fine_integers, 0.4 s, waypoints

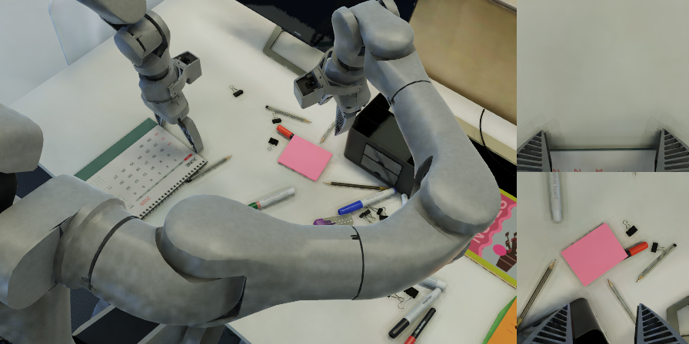R 583 -163 169, 24 15 -96, 56 78 26, 63. L 487 156 13, 13 -3 -99, -22 -98 0, 109. Camera -159 -395 1074, 50 27 -82, 48 -88 1
58309,-16347,16900,9211,27898,3228,6329,48717,15632,1340,31029,-3441,2140,10892

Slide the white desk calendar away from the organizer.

53615,-12847,16874,12395,28988,5314,6362,45872,16318,1488,31021,-3404,2149,11046
